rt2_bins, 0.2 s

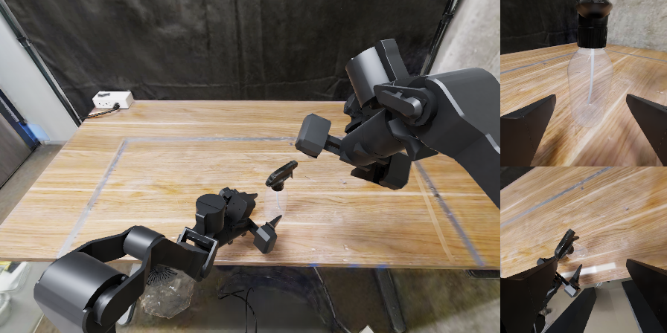R 370 -126 274, 49 15 -86, -24 -92 -30, 86. L 409 -6 71, 64 -74 -23, -75 -66 2, 86. Camera 29 28 621, 69 1 -72, 1 -100 0

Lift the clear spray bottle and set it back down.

0 127 135 128 131 134 125 0 132 125 125 127 126 127 0
